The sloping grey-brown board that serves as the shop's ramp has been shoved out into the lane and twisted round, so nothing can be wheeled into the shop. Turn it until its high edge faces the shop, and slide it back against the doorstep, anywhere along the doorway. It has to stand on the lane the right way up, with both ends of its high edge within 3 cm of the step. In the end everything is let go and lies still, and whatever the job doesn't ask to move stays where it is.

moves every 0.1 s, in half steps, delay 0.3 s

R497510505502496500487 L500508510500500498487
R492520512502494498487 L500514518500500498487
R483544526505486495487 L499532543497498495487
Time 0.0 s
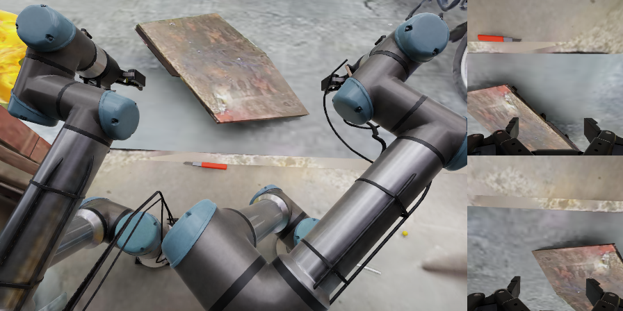C562 R580635374502589546400501503088 L424635380501589545400499504088

R476564538509478494490 L500548564496498493490
R463596555514468491500 L498572593495496489500
R454620570518458488500 L500590617495496487500
R443646584521448485500 L499610642492496483500
R435664596522442481500 L499624660491494479500
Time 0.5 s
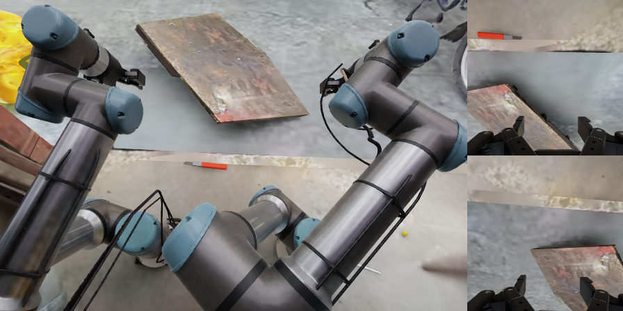C562 R578639377501588548400503498075 L424639385503590545400501504075

R429678602526436480500 L497634671491494477500
R425684605528432477500 L499640679490494476500
R421688606530428477500 L499642680490494476500
R421688604530424477500 L500644682490494474500
R419688604531420475500 L500646682488492474500
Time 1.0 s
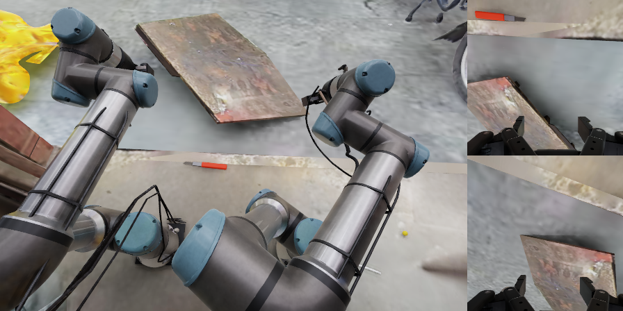C562 R571661390494582556405512473075 L424655405510591541401510501075

R416688603533418474500 L502646684488492472500
R416686601533414474500 L504648682488492472500
R416682599535414474500 L506648681487492470500
R419676594535412472500 L508650681487492468500
R420670592537412471500 L510650680486490466500
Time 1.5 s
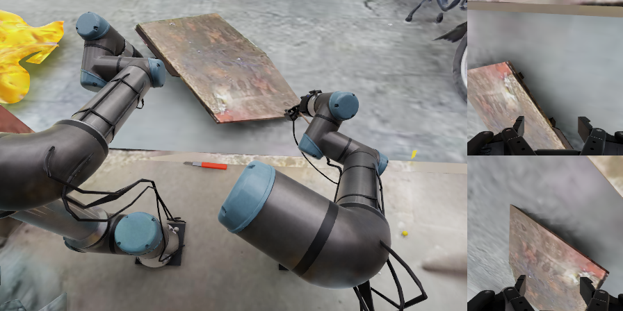C562 R560689407480574564425530441075 L424676433520591536403523497075

R425660586537410471500 L512652680486490464500
R429652584537410471500 L513654677483490463500
R431640577537410473500 L518656674483488459500
R434632572537410473500 L522658671480488455500
R437622567537410473500 L528654660479486451500
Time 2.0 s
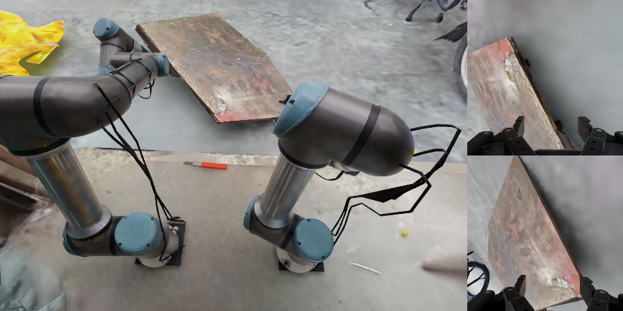C562 R547717423459567562467553422075 L426700462536588530409540489075

R440614563537410473500 L531648649478486449500
R444600553535414474500 L534632624483488459500
R449588548533418474500 L537618600487492468500
R450580544525438482500 L533592573491494479500
R448576544518456488500 L529572549493496489500
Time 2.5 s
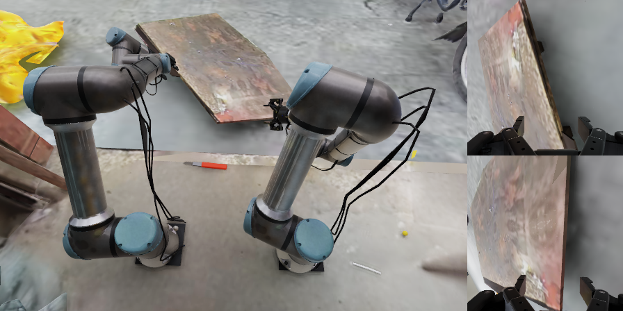C562 R538734432443563552508568427075 L429721485552582525420557480075

R453564537511474493500 L521548530497498495500
R458554532505486497500 L516528517
R470536521503492497500 L510516510
R481522515 L505508505
R490512508 L503504503
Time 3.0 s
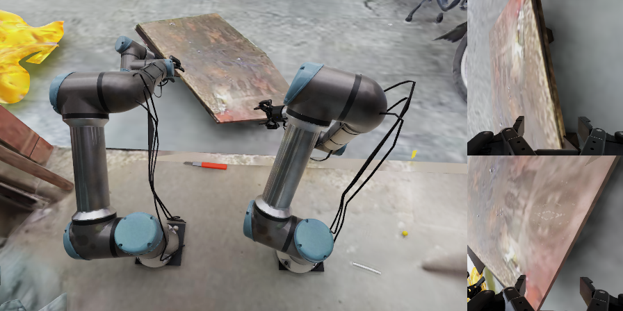C562 R530747439434563541535574442075 L434734496560577523428564474075

R495506505
R498504502
hold
hold
hold
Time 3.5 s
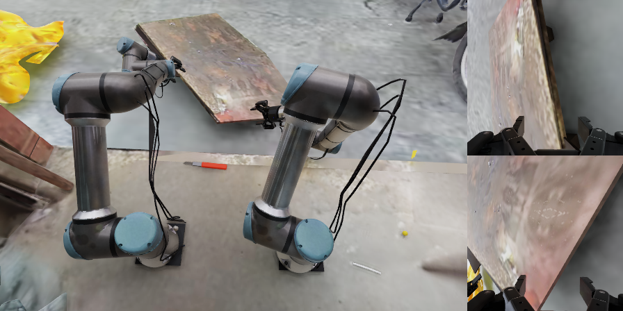C562 R528749441434563540537574444075 L434735496560577523428564474075

hold
R490510502 L509512496
R480520504 L519524494
R464536512 L534542495
R451550519 L546560496500498500500
R446554524 L549566501
R445554527 L551568507
R452546523 L543558507
R461536519 L532546507
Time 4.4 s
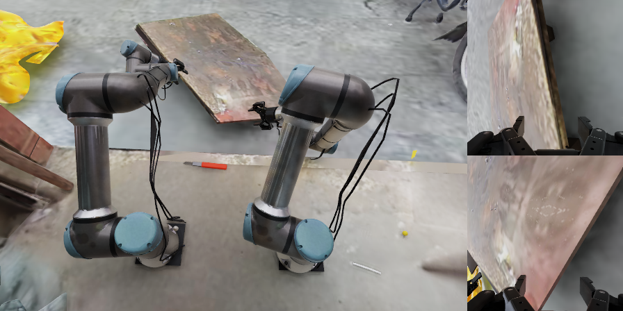C562 R525753442434564540537574444075 L438739496560576523428565474075

R474524514500498500478 L522530507500500500477
R484516510500498500478 L513520505500500500477
R489510507500498500469 L509512504500500500468
R493506504500500500469 L505508503500500500468
R494506501500500500472 L502506502500500500472
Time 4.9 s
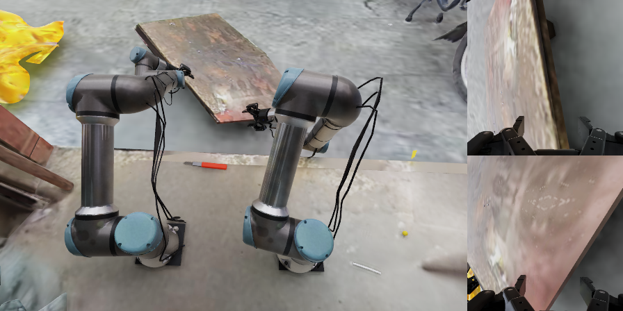C562 R518760446434564540537574444075 L444748497560576523428565474075

R496504501500500500482 L502504502500500500483
R498502500498500500474 L502502500500500500475
R498498502498500500476 L500500500498500500477
R498496502498500500460 L502496500498500500461
R500500500500500500460 L500500500500500500461
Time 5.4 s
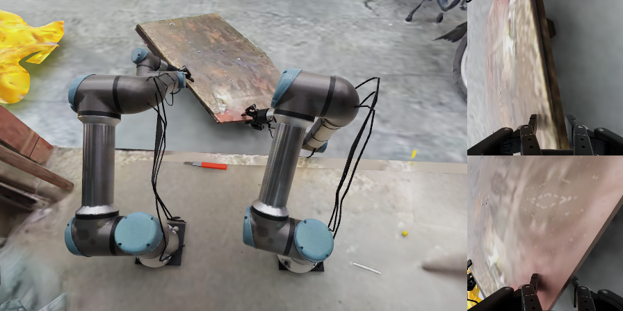C562 R517761446434564540538574444043 L445749497560576523428565474041

R500500500500500500460 L500500500500500500461
hold
hold
hold
hold
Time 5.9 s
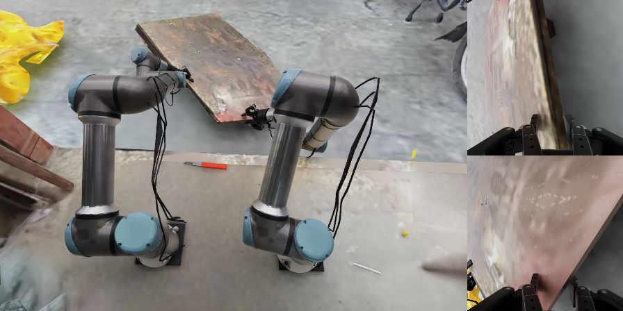C562 R517761446434564540538574444043 L445749497560576523428564473039

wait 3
R500494500 L500496500
R500490502 L500490502
R500478502498500500490 L501482504498500500490
R501468504497500503490 L501472506
R501456506 L504462507497500503490
R502446508495500503490 L504454509495500503490
R502448508 L504452509
R502450508 L504456507
R501462506 L503464505
R499472506 L503474505
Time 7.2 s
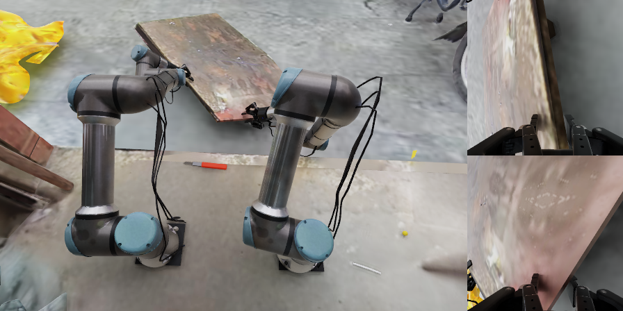C562 R517757446433564538537572442041 L445746498560577521428563471039

R499480504 L503480503
R499484504 L501484504
R499486504 L500486502
R499488504 L500488502
R499488504 L502488502
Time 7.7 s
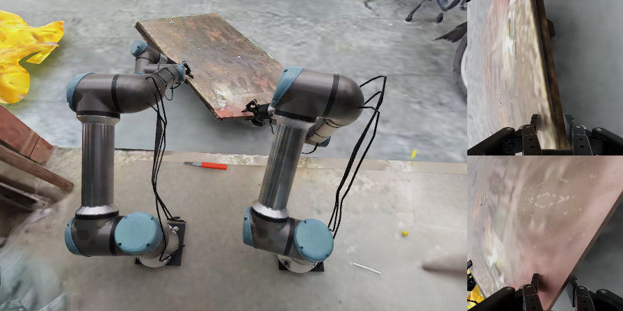C562 R517754446433565537537572441041 L445743499559578520428563471039

R499488504 L502488502
R499490504 L502488502
R499490504 L502488502
R499492504 L502490502
R499492504 L502490502
R498492502 L502490502
R498492502 L502490502
R498492502 L502490502
R498494502 L502490502
R498494502 L502492502
R498494502 L502492502
R498494502 L502492502
R498494502 L502492502
R498494502 L502492502
R498494502 L502492502
R502494500 L503490497
R504492499 L505490495
R511490493500498502490 L510488488500498500490
R516490488 L516488482
R525488482 L523484472
R532484477498496502490 L528482467498496500490
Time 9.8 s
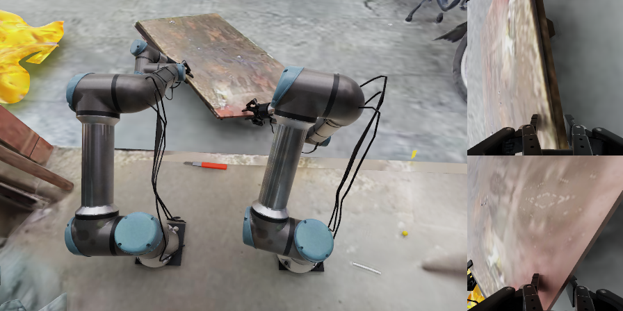C562 R517753447433564537537572441041 L445742499559578521428563471039

R539484471 L534480460
R544486468498494500490 L539482454498496500490
R547490465500494500490 L542484452500496500490
R549492464500494500490 L544486451500494500490
R551496464500492500490 L546488451
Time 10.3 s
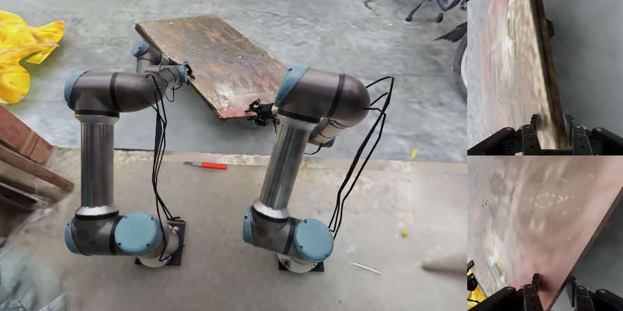C562 R521751444432564536537572441040 L448741495559578521428562469039

R551496464500492502490 L548488450500494500490
R554498465500492502490 L548488450500494500490
R554498465500494502490 L550488450502494500490
R554498467500494500490 L551490452502494500490
R500500500500500500490 L500500500500500500490
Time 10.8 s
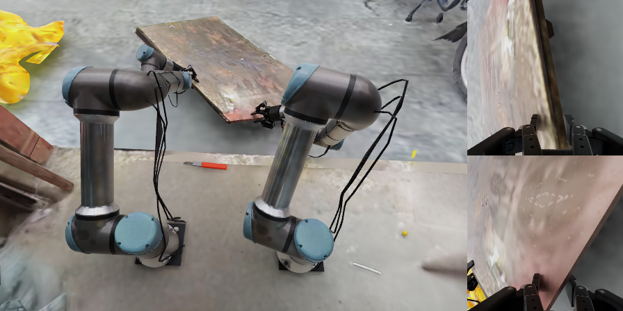C562 R530750439431564533539572442039 L455740487558579522429562466039

R500500500500500500464 L500500500
R497498503500500500466 L494500508
R498500500502500500466 L494498508
R500500498502498502466 L489498515
R492502502 L489496513
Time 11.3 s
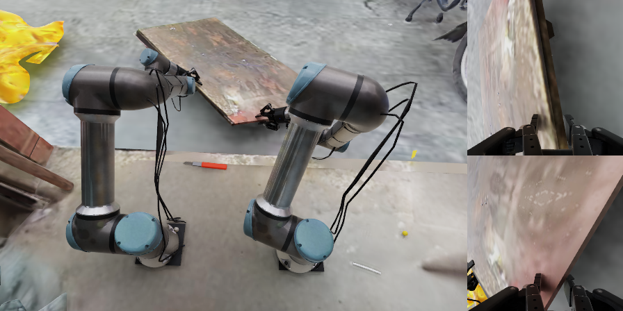C562 R533750436431564532540572443035 L458741484557579524430562465038

R492502500 L490494512
R494504499 L492494510
R494504499 L494494508
R496504499 L495494505
R498504498 L497494505
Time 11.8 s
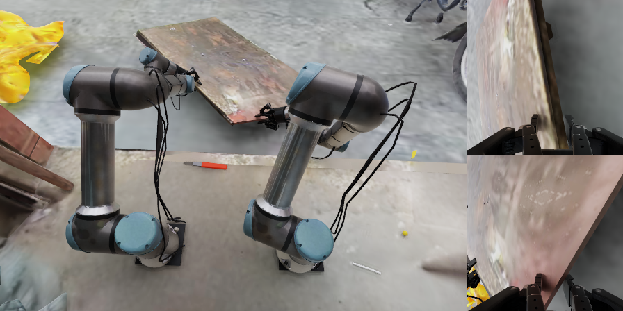C562 R533750437430564532540572444033 L457741485558579522429562465039

R498504498 L497494505
R500504498 L497494505
R500504498501502504490 L499492504
R499502496506504507490 L499492504
R499500496512506516490 L500488502
R499498496515508521490 L502488502
R499498494518510527490 L502486502
R499496496521510528470 L502486502
R499498496520508526471 L502486500
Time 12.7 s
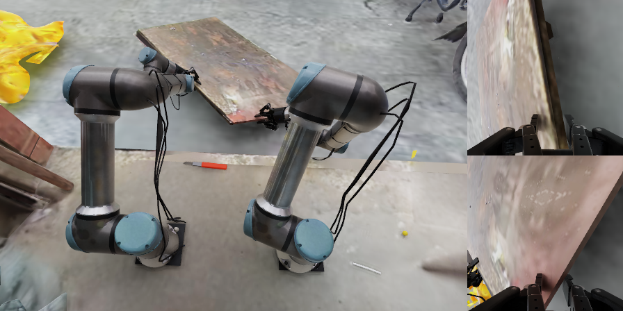C562 R532750437429561535537575445031 L456741485558579522429561465039

R499498496517508521473 L504488499
R501498496511504514474 L505488497
R503500495506502509475 L507490496
R506500492503500505475 L510492492502498500490
R510502490501500504476 L514492489
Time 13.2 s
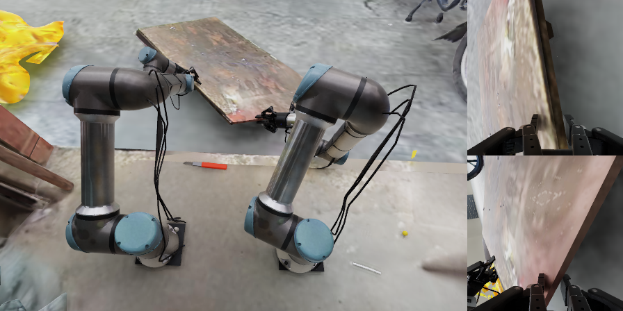C562 R533749437424547544524584452025 L456741485557579523429561465038

R515502486 L516492482
R521502483500498502490 L522492479
R527500482 L525490476502498500490
R531498481500496502490 L529490473
R533498480 L531490473502496500490
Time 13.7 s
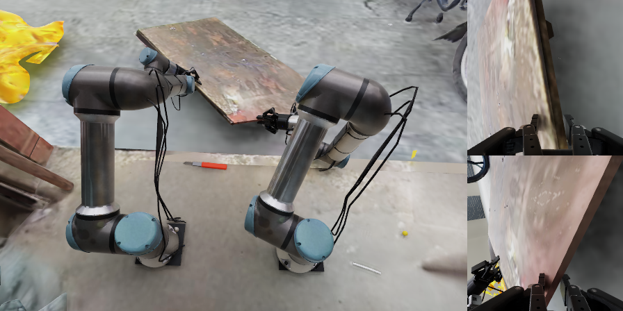C562 R534749435423545545522585453024 L458741484557579523430562465038

R534498480500496500490 L532490470
R536498480 L534490470
R536498480500496500490 L534490470500496500490
R536500480 L534490470
R536500480500494500490 L536490469500496500490
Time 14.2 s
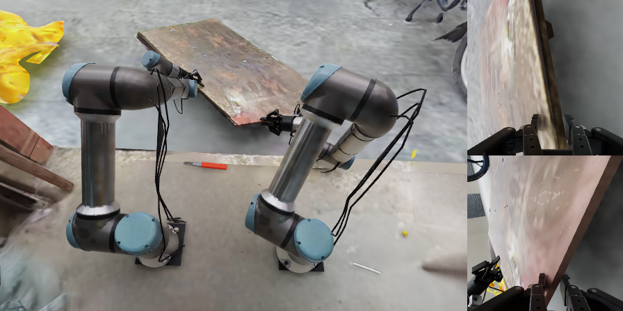C562 R539749433422545543523585453024 L461740480557579525430562464037

R537500482 L537490471
R539500481 L537490471502496500490
R539500483500494500490 L537490471
R539500483 L537490471502496500490
R539498483 L537492471
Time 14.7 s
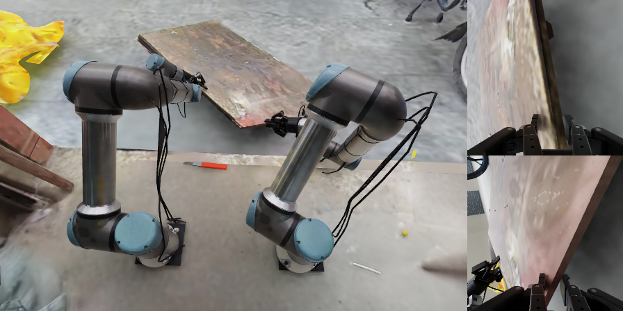C562 R544749430421545542524585454024 L466740476556579525431561462037

R539498483500496500490 L537492473502496500490
R538498485 L536492476
R534498486500496500490 L534492476502496500490
R528500490 L529490481
R521500491 L523490485
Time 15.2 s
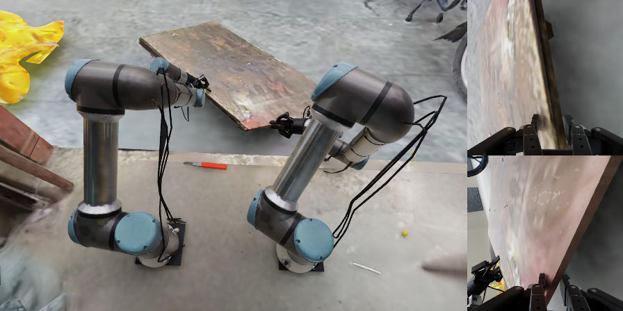C562 R550749428420545540525585454024 L470740472555579527432562461037

R513500495 L516490490
R507500496 L511490493
R503500497 L509492496
L507492496
L506492499
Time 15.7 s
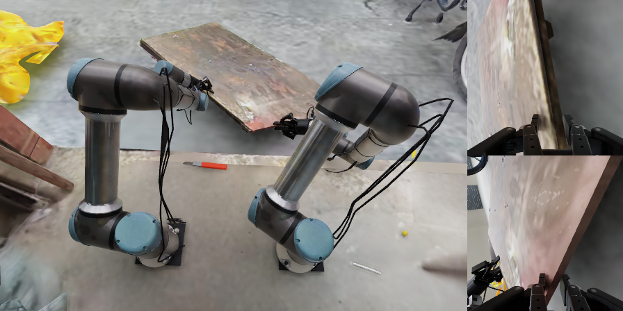C562 R554749427419545539526585455024 L474740469555579528432562460037

L506492499
L506490499
L506490499
L506490499
L506490499
L506492499
L506492499
L506492499
R503500497 L508492498
R505500497 L509492496
R511500495500498502490 L515492493500500500490
R515500495 L518490490
R523500491500496500490 L523490485500498500490
R528500490 L529490481
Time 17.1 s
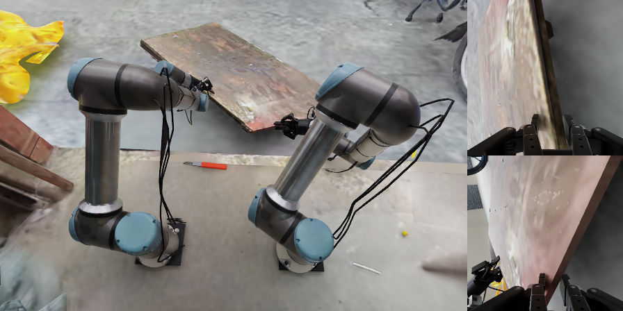C562 R555749426419545539526585455024 L474740469555579528432562459037

R534500488500496500490 L534490476500496500490
R540500487500494500490 L537490475
R544500486 L541490472502496500490
R546500486 L543490472502496498490
R546500486500494500490 L545490472502494498490
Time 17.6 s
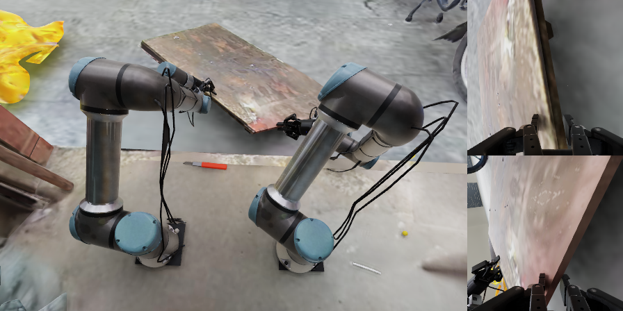C562 R559749425419545537527585455024 L478740466554579529433561458037

R546500488 L545490473
R546500488500494500490 L545490473
R546500488 L545488473502496500490
R546500488500494500490 L545488473502496500490
R546500488 L545490473
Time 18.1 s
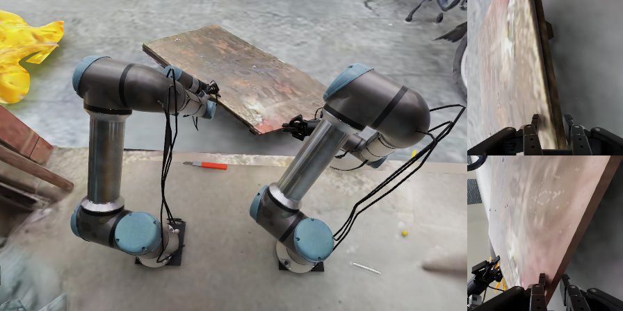C562 R565749424418545535528585456024 L483740462554579530434561456037

R546500488498494500490 L545490473502494500490
R546502488498494500490 L545490473
R546504488498494502490 L545492473
R546504488498494502490 L546492475500496500490
R546504488 L546492475500496500490
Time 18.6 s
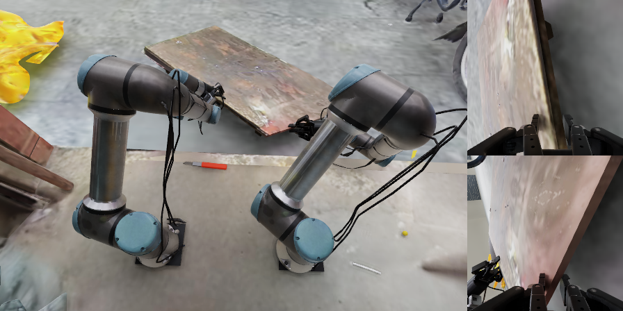C562 R572749422417545533529585457024 L489740459553579532435562455036

R546504488498494502490 L546492475500494500490
R546504488 L546492475
R546504488498494500490 L546492475
R544504488 L546490475502496500490
R544504488498494500490 L546490475502496500490
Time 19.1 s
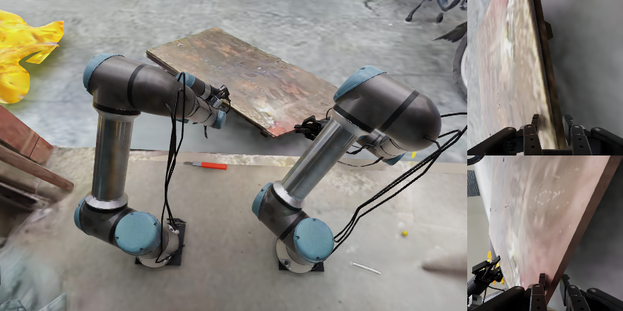C562 R580749421416545531530586458024 L495740455552579533436561453036

R547504490 L546490477502496500490
R547504490500494500490 L546490477502494498490
R547504490 L546490477
R547504490500494502490 L546490477
R547504490498494502490 L546490477502496500490
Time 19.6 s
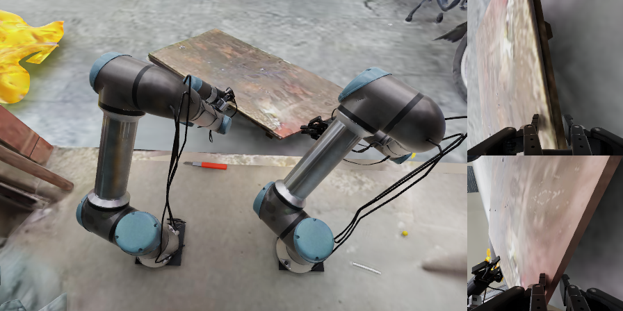C562 R587749420415545528531585458023 L502740451551579534438561451036

R547504490498494502490 L547490479502496500490
R547504490498494502490 L547490479502494500490
R545504492 L547490479
R545504492498494500490 L547492479
R545504492 L547492479502494500490
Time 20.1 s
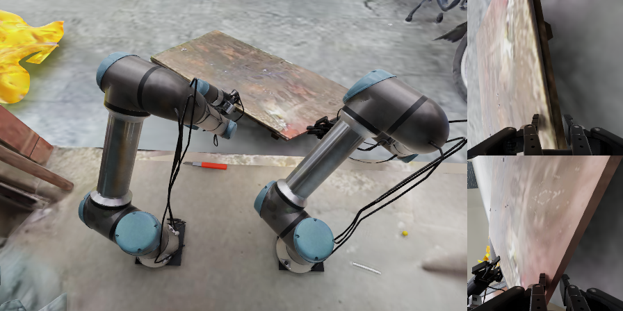C562 R595749419414545526533586460023 L509740448550579536439561450036

R545504492498494500490 L547490479
R547504491 L549490479
R547504491498494502490 L549490479502496498490
R547504491 L549490479500496498490
R547504491498494502490 L549490479500494498490
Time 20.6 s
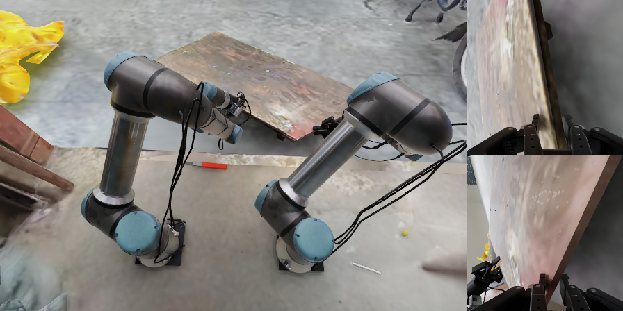C562 R602749418414545523534585460023 L515740445548579538441561448036

R545504492 L547490481
R545504492498494500490 L547490481502494500490
R545504492500494500490 L547490481
R546504494500494500490 L547490481502496500490
R546504494500494502490 L549490481502496500490
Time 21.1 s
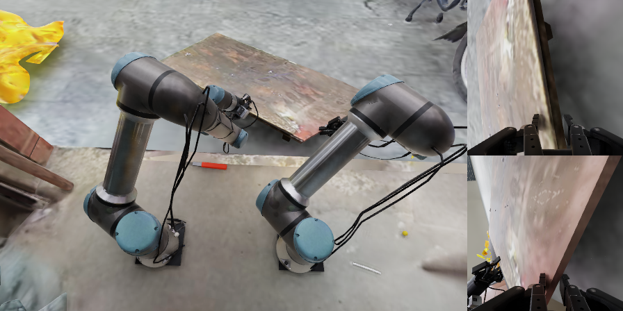C562 R609749418413545521535585461023 L521740442548579538442561446035

R548504493498494502490 L549490481502496500490
R548504493498494502490 L549490481502496498490
R548504493498494502490 L549490481502494498490
R546504494 L549490483
R546504494498494500490 L549492483
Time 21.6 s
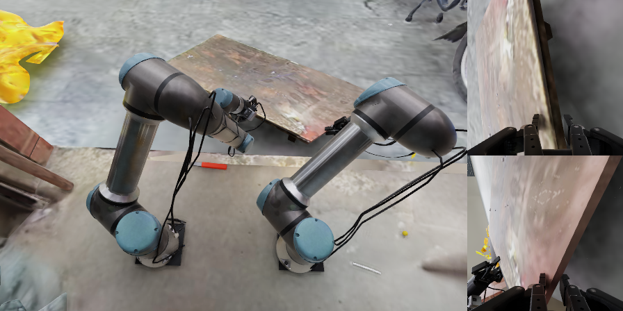C562 R616749417413545519536585463023 L528740439546579540443561445035

R546506494 L549492483502496500490
R546506494498494500490 L549492483502496500490
R548506493 L549492483502494500490
R548504495498494502490 L549494483
R548504495500494502490 L549494483
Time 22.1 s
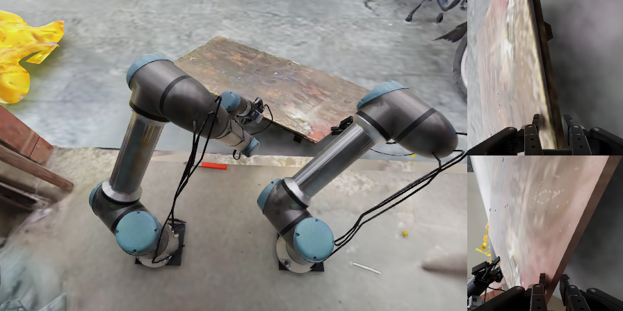C562 R623748417412545516537585463023 L534739437546579541445561443035

R546504496500494502490 L550494485500496500490
R546504496500494502490 L550494485500496500490
R546504496 L550494485500494500490
R546504494498494500490 L549494483
R546504494498494500490 L549494483
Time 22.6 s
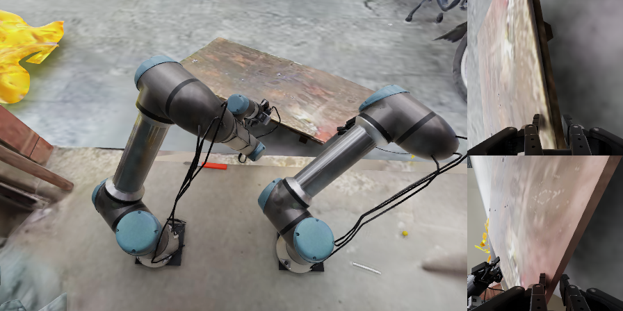C562 R631749417412545514538585465023 L542739434544579543447562442034

R546504494498494500490 L549494483500496498490
R546506496498494502490 L550494485500496498490
R546506496498494502490 L550494485502494498490
R546506496498494502490 L550494485
R546504496 L550494485
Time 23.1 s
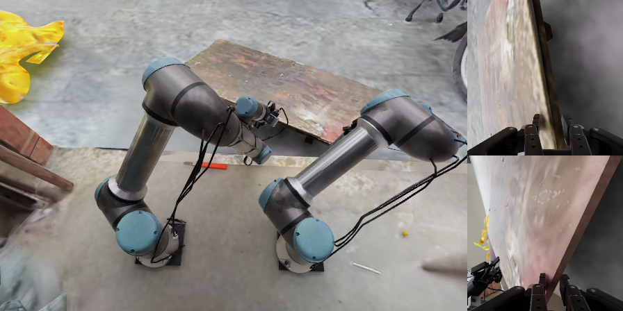C562 R638749417412545512539585465023 L548739432543579544448561441034

R546504496498494502490 L550494485502494500490
R546504496 L550494485
R546506496498494502490 L550496485
R546508496 L550498485500496500490
R546510496500494500490 L550500485500496500490
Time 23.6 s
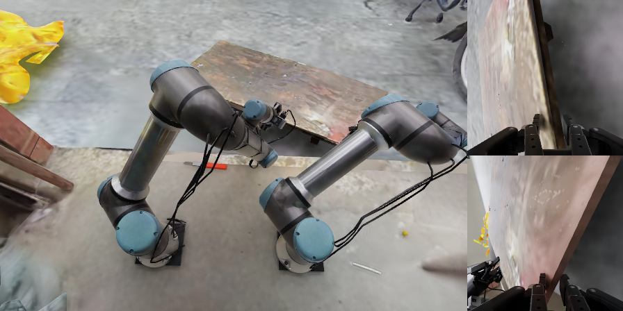C562 R645749417411545509540585466023 L555739430542579545450562439033

R546512494 L550500485500496500490
R546512494500494500490 L549502483502494500490
R546512494 L549502483
R546512496500494502490 L550502485
R544512496 L550500485502496500490
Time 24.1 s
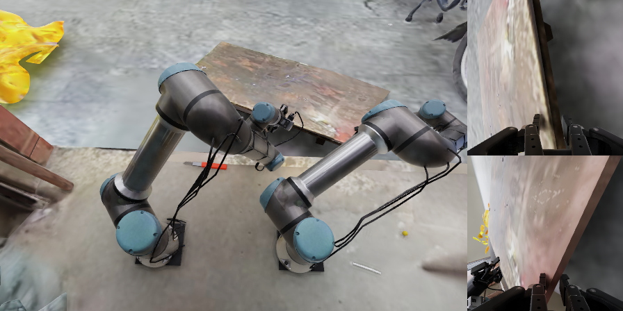C562 R652749418411545507541585468023 L562739427541579546451561438033

R542512497 L546500486
R538510496500496502490 L544498486502496500490
R532508495 L537498490
R523506495 L529496491
R515506495 L521496495
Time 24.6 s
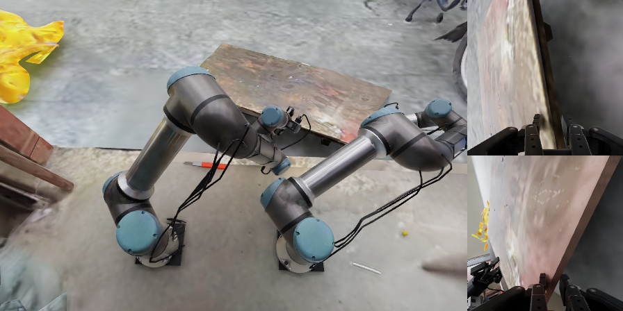C562 R659750418411545505542586469022 L569740425539579548453562437033

R509506494 L514494497
R503504495 L510494498
R501504494 L506494499
R499504494 L506494499
R499504494 L504494499
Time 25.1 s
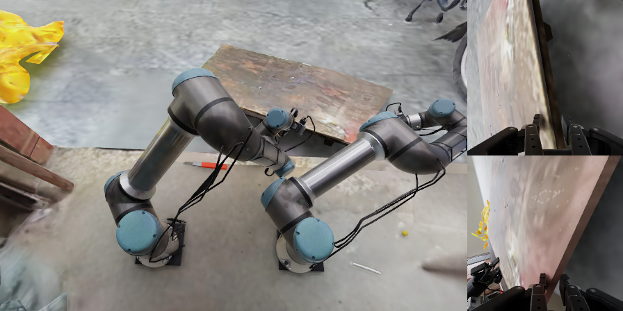C562 R663751418411545504542586470022 L572741424539578549453562437033

R499504494 L504494499
R499504494 L504494499
R499504494 L504494499
R499504494 L504494499
R499504494 L504494499
R499504494 L504494499
R499504496 L504494499
R499502496 L504492499
R499502496 L504492501
R497502497 L504492501
R497502497 L504492501
R497502497 L504492501
R497502497 L504492501
L504492501
L504492501
L504492501
R499506496 L504498499
R499514496500498502490 L504504499
R499528496 L503514497504500499490
R497540495505498503490 L503524497506500499490
R497544495 L503526495508500500490
R497546495507500503490 L503526495508500500490
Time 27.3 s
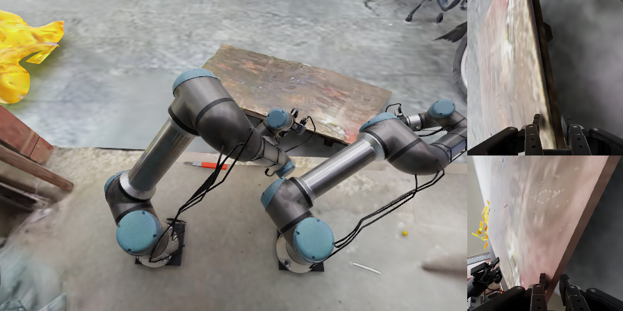C562 R663752417411545504541586470022 L573742424538579548453562437033

R497540497 L503520497506500501490
R497532497 L502516498
R498522498502500502514 L500510498504500499514
R498514498 L500504498
R498508498500500500508 L500500500502500500509
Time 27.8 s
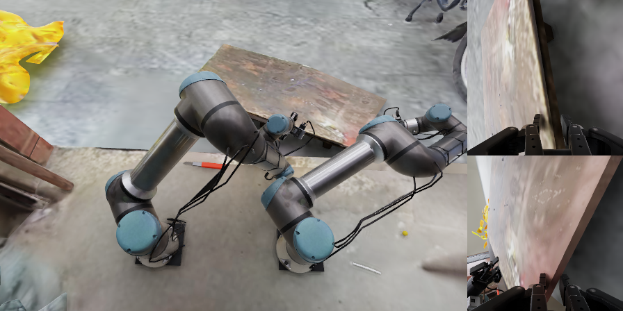C562 R663758417410544505541587472023 L573746423538577551453563439032

R498506500500500500508 L500500500502500500509
R498506500500500500519 L498500498500500500521
R500504500500500500508 L496498499500500500509
R502502500500500500530 L495496497500500500531
R506500499500500500532 L495494495500500500532
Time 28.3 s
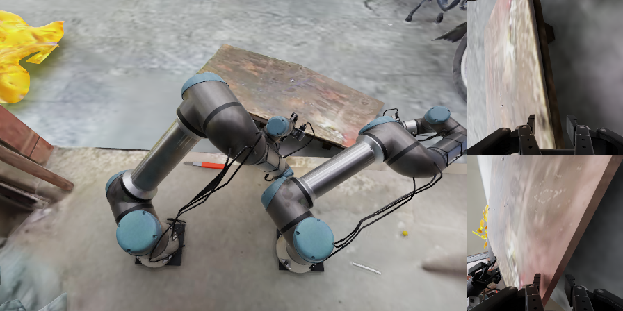C562 R663759416410544505541587473034 L573747423539576552453564439044

R510498498500500500534 L490484490500500500523
R508500498500500500531 L492482492500500500519
R506500499500500500519 L492484494500500500507
R504502499500500500513 L495488497
L496492499
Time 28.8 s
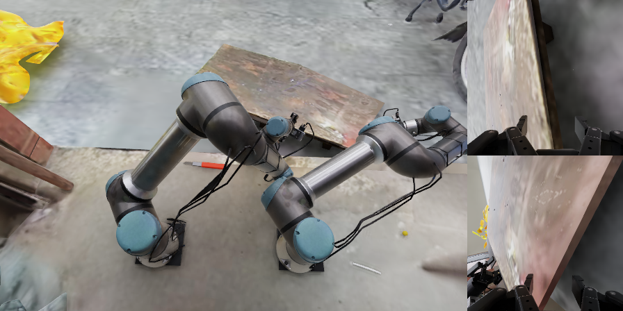C562 R663759417410544505541587473059 L573746422539577551453564439070

R502504498 L498494498
R500504498 L498494500
R500504498 L498494500
R500504498 L498496500
R500504498 L498496500
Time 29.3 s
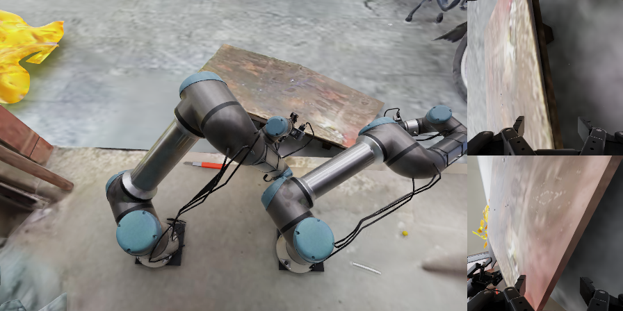C562 R664758416410544505541587473075 L572745421539577551453564439075

R500504500 L498496500
R500504500 L498496500
R500504500 L498496500
R500504500 L498496500
R500504500
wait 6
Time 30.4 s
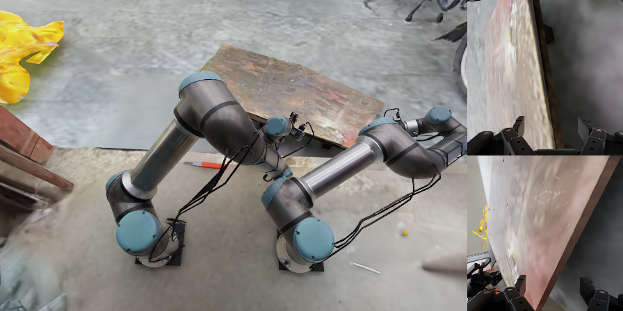C562 R664759416410544505541587473075 L572745421539577551453564439075

R504498499498502500500 L497492495500504500500
R506496499498506498500 L492484490498510498500
R508492498495514495500 L475462481495520497500
R509490496494520493500 L461442472495532495500
R507484496491530488500 L428420471492540494500
R505482495491536486500 L402402473492546494500
R501482494488544482500 L367394491490548494500
R498482492487550480500 L342392509490548492500
R493480489485554479500 L322402536490546494500
